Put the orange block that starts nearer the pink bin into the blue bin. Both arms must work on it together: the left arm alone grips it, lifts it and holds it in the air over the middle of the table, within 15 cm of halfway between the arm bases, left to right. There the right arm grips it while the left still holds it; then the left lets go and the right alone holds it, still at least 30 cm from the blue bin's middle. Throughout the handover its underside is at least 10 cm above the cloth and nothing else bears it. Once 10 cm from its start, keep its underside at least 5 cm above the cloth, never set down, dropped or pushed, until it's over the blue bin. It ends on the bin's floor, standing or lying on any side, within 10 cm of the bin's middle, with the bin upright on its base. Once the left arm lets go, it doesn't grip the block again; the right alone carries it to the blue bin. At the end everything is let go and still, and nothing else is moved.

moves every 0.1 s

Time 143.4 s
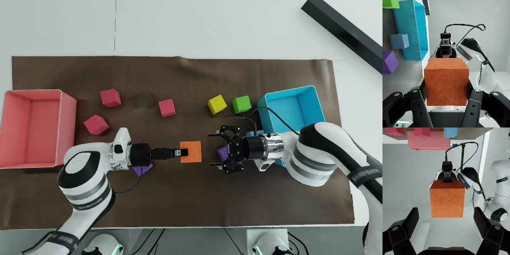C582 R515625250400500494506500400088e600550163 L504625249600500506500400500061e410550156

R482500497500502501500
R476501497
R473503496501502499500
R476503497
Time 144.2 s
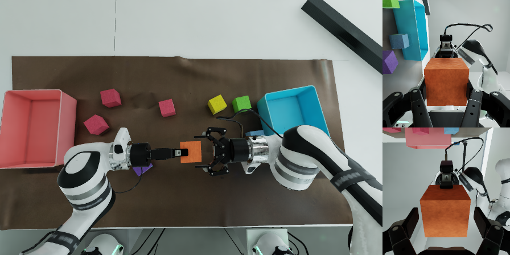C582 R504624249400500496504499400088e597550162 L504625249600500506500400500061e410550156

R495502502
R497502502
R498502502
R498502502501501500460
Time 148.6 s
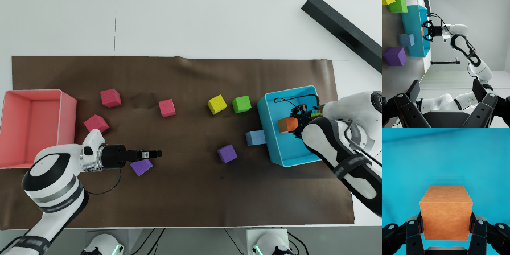C582 R618677279498600501507501400062e607556174 L484625248600500506500400500088e403549152

R510519490
R509510491
R509504491
R509501491
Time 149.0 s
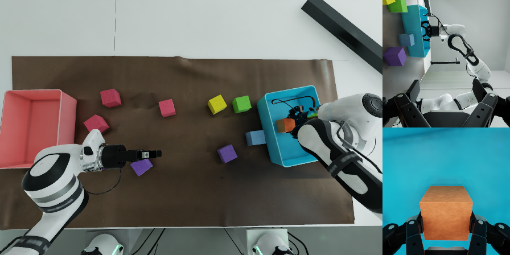C582 R619681280498600501506501400062e607557176 L484625248600500506500400500088e403549152

R508500490
R508500490499500498527
R508500490499500498527
R508499491499501498527
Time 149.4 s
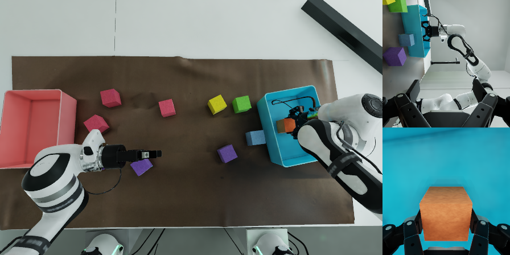C582 R620682279499600500507500400072e607557176 L484625248600500506500400500088e403549152

R506499492499501499522
R502497496500501499509
R499495499
R497496500
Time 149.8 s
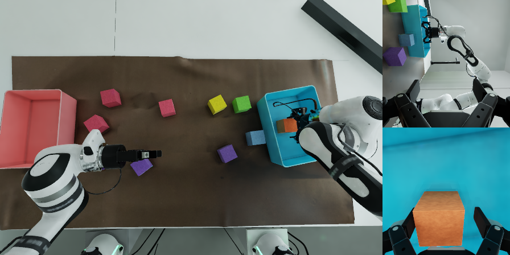C582 R621681277500600500506500400088e608556175 L484625248600500506500400500088e403549152

R497498501
hold
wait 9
R501486501
R501471501
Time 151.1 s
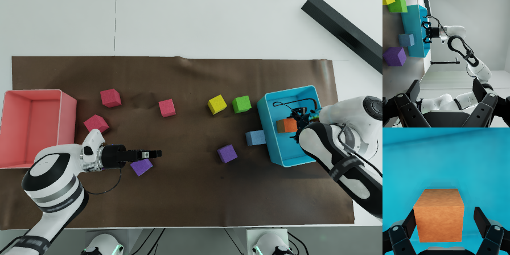C582 R621680277500600500506500400088e607555174 L484625248600500506500400500088e403549152

R501452501
R500437499
R500435497
R500440496
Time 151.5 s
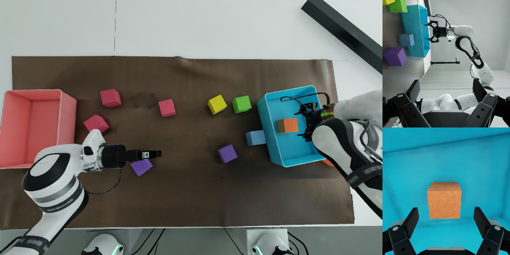C582 R621665278501600501506501400088e607553169 L484625248600500506500400500088e403549152

R500455496
R500467496
R500481497
R500489498
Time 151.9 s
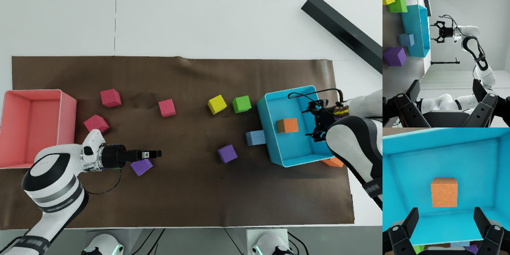C582 R621656278501600502506502400088e607551164 L484625248600500506500400500088e403549152

R500493498
R500494498
R500494498
R500494498
R500494499
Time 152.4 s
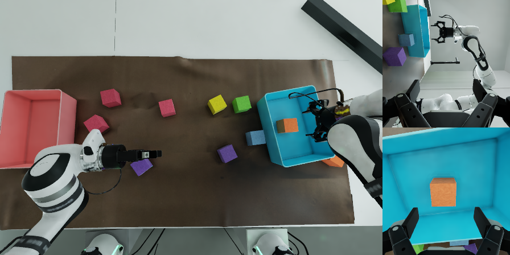C582 R621655277500600500506500400088e607551164 L484625248600500506500400500088e403549152

R500496500
R499498500
hold
R498501500
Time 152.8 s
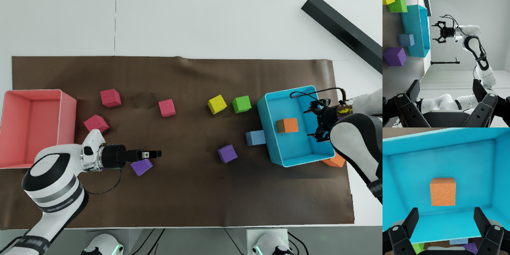C582 R621654277500600500506500400088e607551164 L484625248600500506500400500088e403549152

R498501500
hold
hold
hold
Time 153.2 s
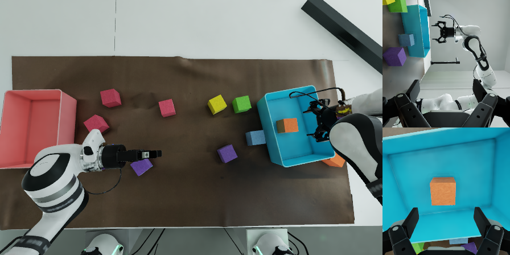C582 R621654277500600500506500400088e607551164 L484625248600500506500400500088e403549153

hold
hold
hold
hold
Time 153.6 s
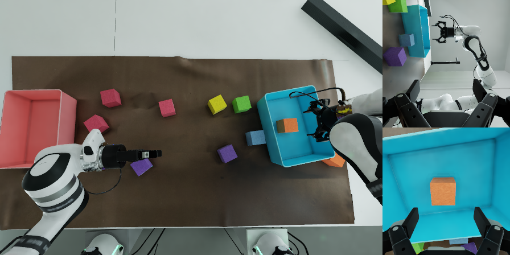C582 R621654277501600500506500400088e607551164 L484625248600500506501400500088e403549153

hold
hold
hold
hold
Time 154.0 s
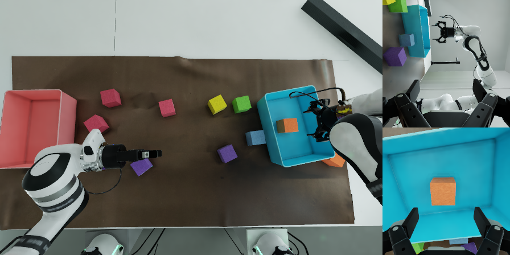C582 R621654277501600500506500400088e607551164 L484625248600501506501400500088e403549153

hold
hold
hold
hold
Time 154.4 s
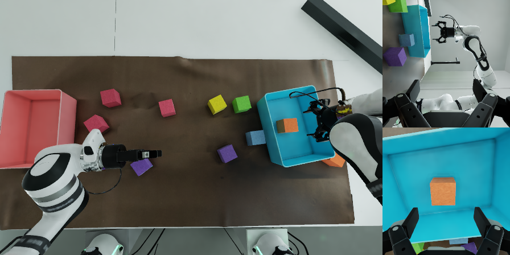C582 R621654277501600500506500400088e607551164 L484625248600501506501400500088e403549153

done
